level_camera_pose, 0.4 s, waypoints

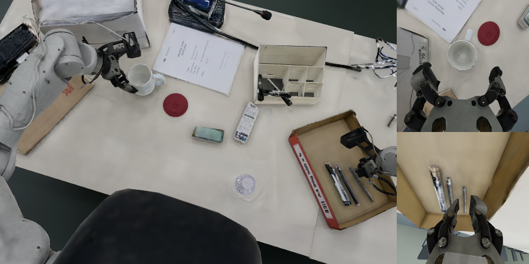R 523 955 103, 0 100 0, 89 0 46, 24. L -219 877 402, 47 86 18, 35 0 -94, 120. Camera 1012, 0 97 23, 100 0 0
R631739276500600500589500546024 L445719351547586518535500406120

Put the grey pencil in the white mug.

R631748275500600500587500548024 L452732353547586518535500406120
